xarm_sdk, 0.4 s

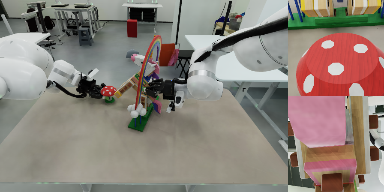R 553 -8 158, 35 91 -21, -93 36 0, 32. L 626 186 33, -34 -89 -32, -94 35 1, 29. Camera -69 1 584, 79 -2 -61, -1 -100 2
right.set_servo_cartesian([552.9, -7.5, 158.4, -179.7, 77.7, -110.5])
right.set_gripper_position(334)
left.set_servo_cartesian([626.3, 186.3, 32.9, 179.1, -71.2, -109.8])
left.set_gripper_position(301)

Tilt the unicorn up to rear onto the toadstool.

right.set_servo_cartesian([549.5, -14.7, 158.8, -174.9, 86.3, -105.7])
right.set_gripper_position(4)
left.set_servo_cartesian([626.3, 186.5, 32.6, 179.2, -71.2, -110.0])
left.set_gripper_position(0)
